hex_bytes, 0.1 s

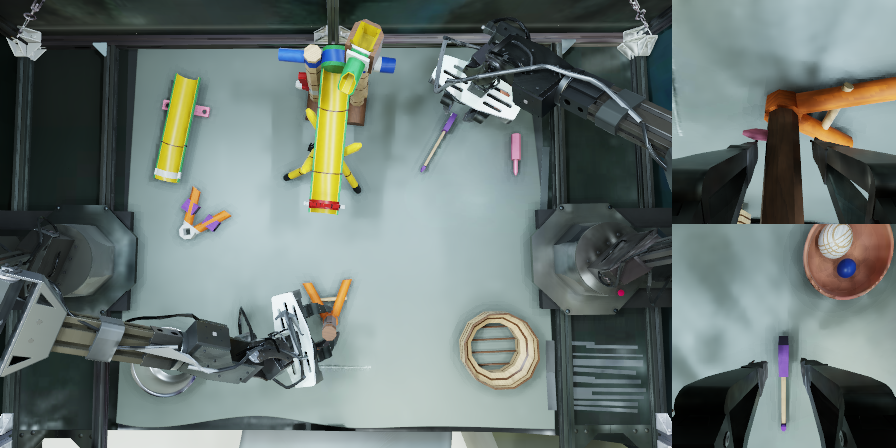R 226 800 266, 0 100 0, 87 0 -50, 25. L -6 808 -117, 48 87 13, -27 1 96, 36. Camera 854, 0 100 7, 100 0 0

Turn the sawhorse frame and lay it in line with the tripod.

8008008008008008009328047FC7FE7FA80580B626
